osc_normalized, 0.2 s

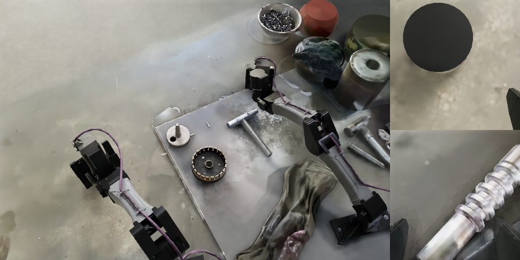R 698 -198 14, 89 -35 -30, -35 -94 6, 63. L 375 511 134, 71 35 -61, 44 -90 -1, 86. Camera -193 311 1219, 50 -13 -86, -24 -97 0

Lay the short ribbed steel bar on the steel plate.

[0.011, 0.012, -0.016, 0.003, -0.004, 0.003, -0.41, 0.000, 0.000, 0.000, 0.000, 0.000, 0.000, -0.99]
